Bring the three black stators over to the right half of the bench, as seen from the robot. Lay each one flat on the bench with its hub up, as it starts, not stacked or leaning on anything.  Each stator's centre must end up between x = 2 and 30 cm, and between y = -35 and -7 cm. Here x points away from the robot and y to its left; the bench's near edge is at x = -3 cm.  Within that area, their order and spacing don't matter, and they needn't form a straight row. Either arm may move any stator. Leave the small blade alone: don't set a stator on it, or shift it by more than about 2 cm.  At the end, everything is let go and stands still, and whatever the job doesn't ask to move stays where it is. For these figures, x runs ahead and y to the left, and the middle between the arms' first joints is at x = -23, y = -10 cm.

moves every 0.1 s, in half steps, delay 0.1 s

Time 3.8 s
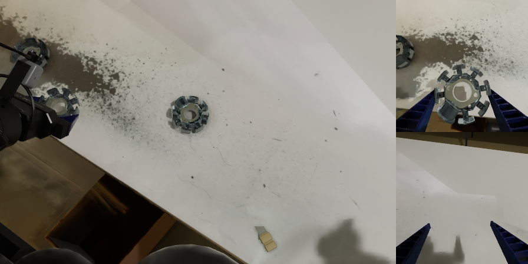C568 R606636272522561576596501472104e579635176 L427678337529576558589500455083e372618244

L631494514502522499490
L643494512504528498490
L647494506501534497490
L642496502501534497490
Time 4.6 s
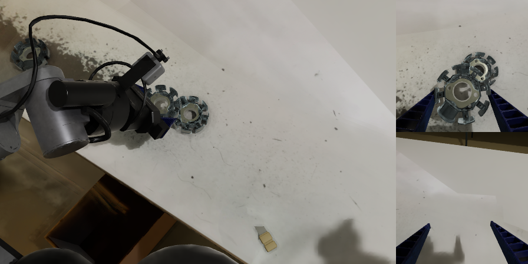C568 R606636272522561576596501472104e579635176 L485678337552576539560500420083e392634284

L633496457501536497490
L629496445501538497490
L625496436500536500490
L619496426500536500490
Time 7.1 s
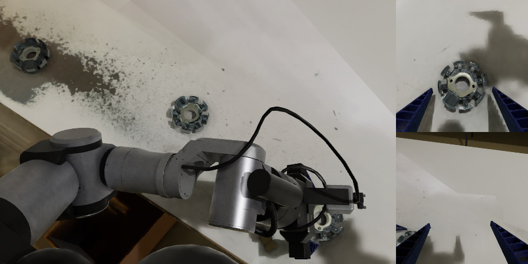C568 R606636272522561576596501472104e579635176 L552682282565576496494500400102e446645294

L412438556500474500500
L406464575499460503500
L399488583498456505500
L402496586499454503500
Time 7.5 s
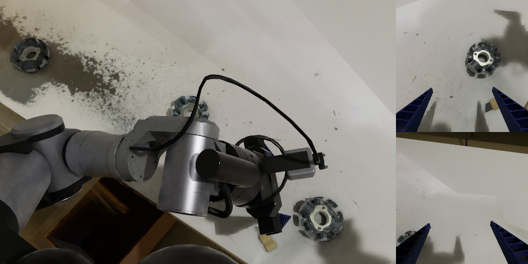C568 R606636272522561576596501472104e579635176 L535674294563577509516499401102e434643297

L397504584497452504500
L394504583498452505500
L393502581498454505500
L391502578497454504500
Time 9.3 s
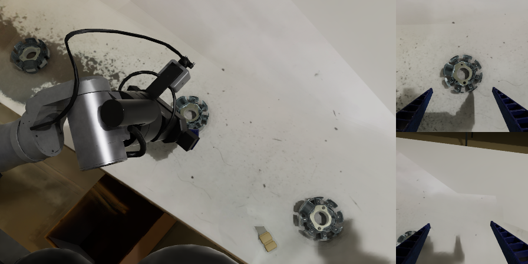C568 R606636272522561576596501472104e579635176 L488679333539581544575500434102e401638290

L523552522
L516542519
L514528513
L509518509
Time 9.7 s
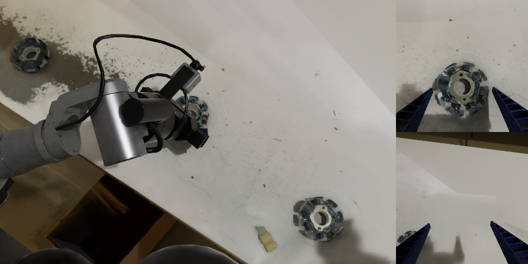C568 R606636272522561576596501472104e579635176 L492689337539581543575500434102e405641289

L505508506500500500460
L504502503500500500460
L503500501500502500460
L502500499500502500460
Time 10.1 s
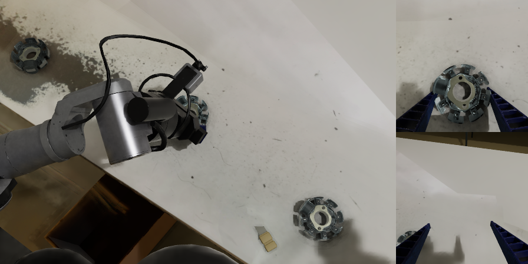C568 R606636272522561576596501472104e579635176 L493691338539581543575500434083e406641290

L500476500500500500460
L500452500500500500460
L524430490
L542426472
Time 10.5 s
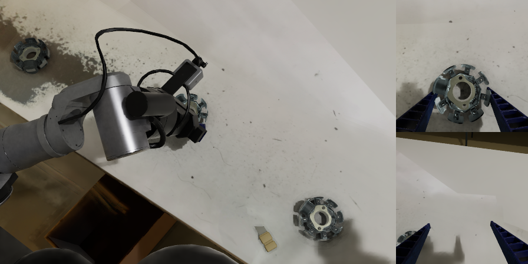C568 R606636272522561576596501472104e579635176 L492686337538582543575500434083e407641292

L551450463
L546476467
L524492481
L511494495
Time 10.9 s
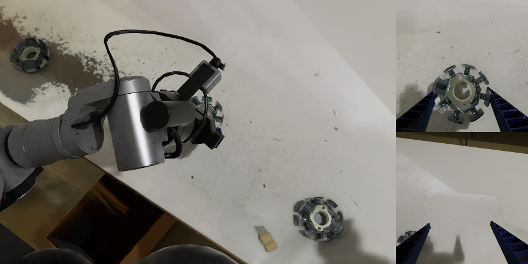C568 R606636272522561576596501472104e579635176 L501678330539582543574500433083e415641295

L503496501
L503496501
L503496501
L504496503
L503496501
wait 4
L519500484500504500490
L537500468500510500490
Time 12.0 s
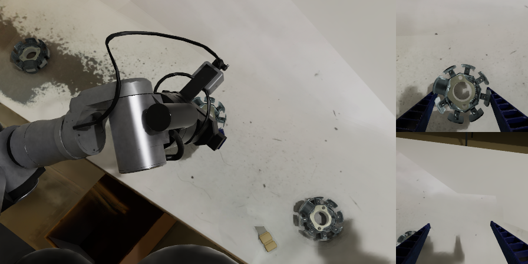C568 R606636272522561576596501472104e579635176 L502677330539581543574500433083e418642296

L565502442500528500490
L580502428500544500490
L587506420500550500490e542490521
L587508420500550500490e548490520
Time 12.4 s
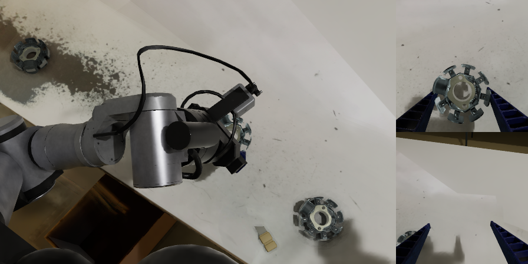C568 R606636272522561576596501472104e579635176 L518677316550581531553500415083e426643297

L584524422501542502490
L582538427500534500490
L551552450498518501490
L524558477
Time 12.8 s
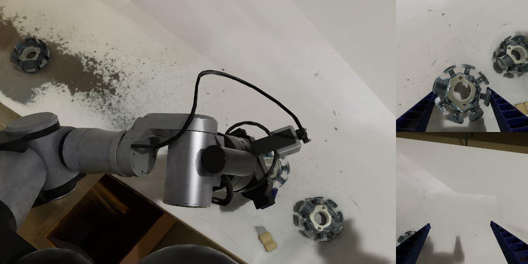C568 R606636272522561576596501472104e579635176 L533682302556581518531500405083e434643298

L505550488
L499534494
L497518499499500503521
L496508497499500503521
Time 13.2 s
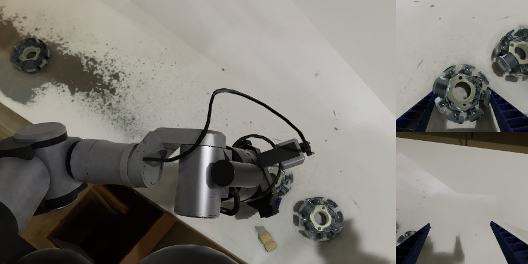C568 R606636272522561576596501472104e579635176 L535690301556581518531500405086e435646295

L498504496500502500516
L496506497
L495508498
L495506498
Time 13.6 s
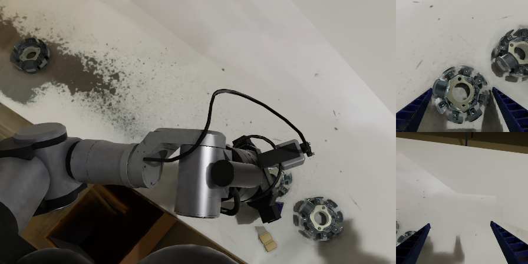C568 R606636272522561576596501472104e579635176 L535690300557581518530500405102e435646295

L496504500
L497504499
hold
hold
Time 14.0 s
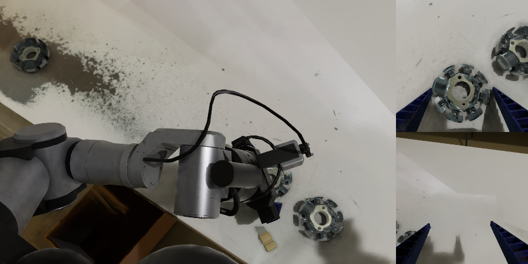C568 R606636272522561576596501472104e579635176 L535691300556581517530500405102e435645295

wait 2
L484474495
L470448490
L445422503502496499500
L422412515502492499500
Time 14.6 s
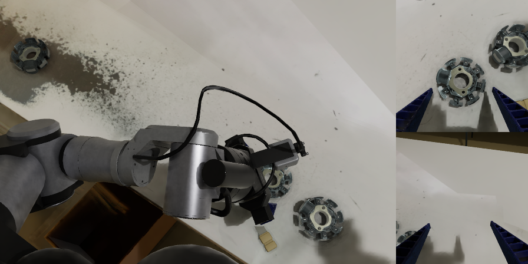C568 R606636272522561576596501472104e579635176 L529684299555582518531500405102e431644297

L409436551501478497500
L405464582501466497500
L398488595500456500500
L400496594500450500500
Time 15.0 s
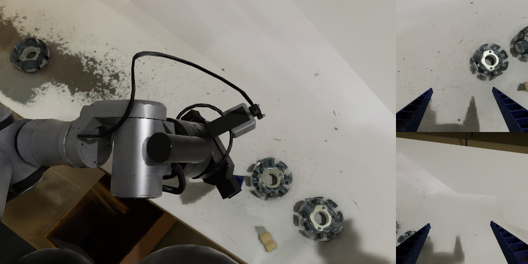C568 R606636272522561576596501472104e579635176 L507673314550581530552500415102e416639298

L394500592500448500500
L392500593502446499500
L390500588502446499500e437472483
L385500583500446500500e443470484
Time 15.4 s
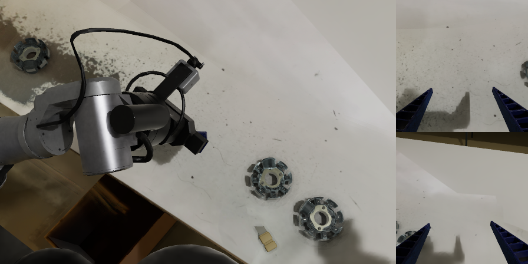C568 R606636272522561576596501472104e579635176 L485674333534581547581499442102e402635294

L382500578501448502500
L378502573501446502500
L373502567500444500500
L371500564500444500500
